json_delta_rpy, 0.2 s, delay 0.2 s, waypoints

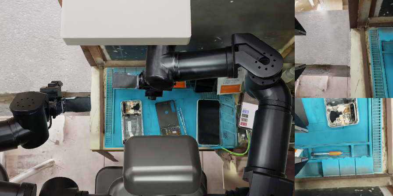R 366 3 83, 16 4 -99, 98 -7 16, 42. L 340 312 109, 42 0 -91, -91 0 -42, 49. Camera 57 22 1302, 22 0 -98, 0 -100 0

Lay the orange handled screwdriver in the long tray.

{"right": {"position": {"x": -10.6, "y": -2.3, "z": 11.8}, "rotation": {"roll": 0.3, "pitch": 0.2, "yaw": -0.3}, "grip": 0.49}, "left": {"position": {"x": 0.2, "y": 0.1, "z": 0.0}, "grip": 0.47}}
